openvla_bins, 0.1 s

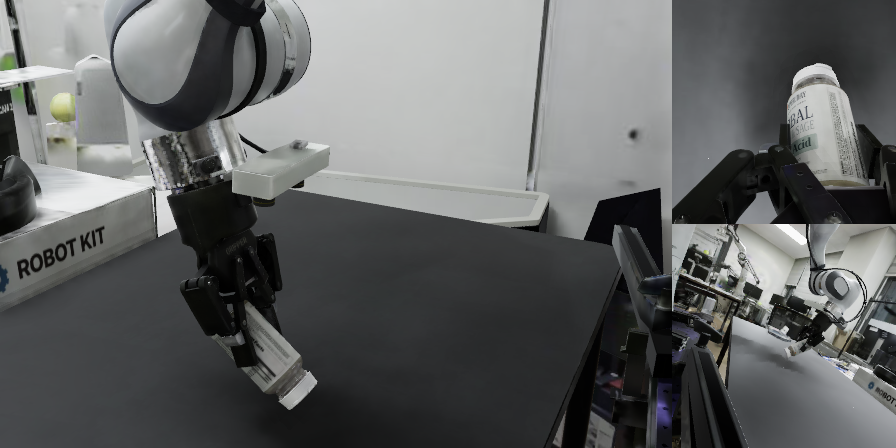R -75 116 691, 29 94 19, -35 29 -89, 49. Camera 435, 0 -94 -35

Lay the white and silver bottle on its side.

132 132 125 123 132 115 24
